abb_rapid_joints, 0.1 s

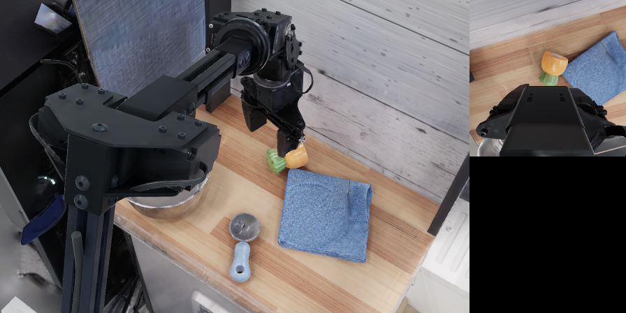R joints 13 28 -6 0 62 27, 392 77 73, 2 -5 -100, -26 -96 5, 46. Camera 2 -150 625, 48 35 -80, 59 -81 0
MoveAbsJ [12.9,28.4,-6.0,-0.4,62.3,27.5], vmax, fine, tool0;
g_MoveTo 45.7;

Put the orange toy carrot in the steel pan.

MoveAbsJ [10.7,30.9,-10.4,1.2,64.7,29.6], vmax, fine, tool0;
g_MoveTo 46.4;
